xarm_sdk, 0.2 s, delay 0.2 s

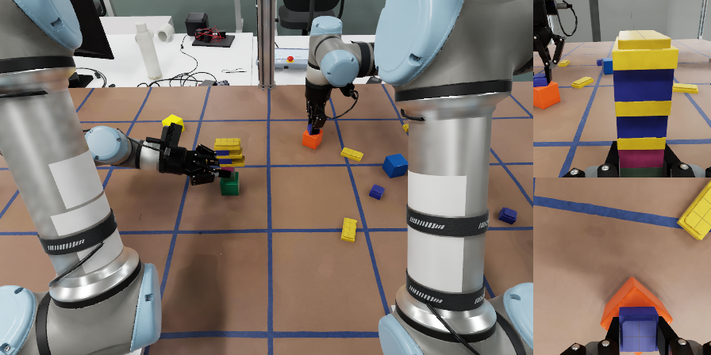R 660 -145 64, 1 0 -100, -99 -16 -1, 32. L 460 110 81, 1 -97 -26, -100 -1 -1, 32. Camera -138 6 668, 69 0 -72, -1 -100 -1
right.set_servo_cartesian([659.8, -144.7, 64.3, -179.7, 0.1, -80.5])
right.set_gripper_position(304)
left.set_servo_cartesian([459.9, 110.0, 80.6, -178.4, -74.8, -90.9])
left.set_gripper_position(309)

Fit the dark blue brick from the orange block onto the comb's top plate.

right.set_servo_cartesian([648.3, -129.5, 114.5, -179.9, 0.1, -81.1])
right.set_gripper_position(2)
left.set_servo_cartesian([459.9, 110.1, 80.6, -178.3, -74.9, -91.0])
left.set_gripper_position(2)
